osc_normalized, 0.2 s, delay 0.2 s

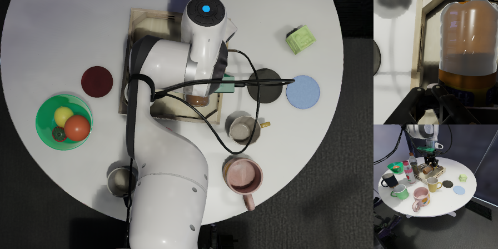R 733 -69 85, -14 0 -99, 0 100 0, 58. Camera 539 -33 1078, 5 -1 -100, 2 -100 1

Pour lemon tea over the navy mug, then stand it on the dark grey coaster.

[-0.115, 0.040, 0.145, 0.019, 0.023, 0.065, 0.60]
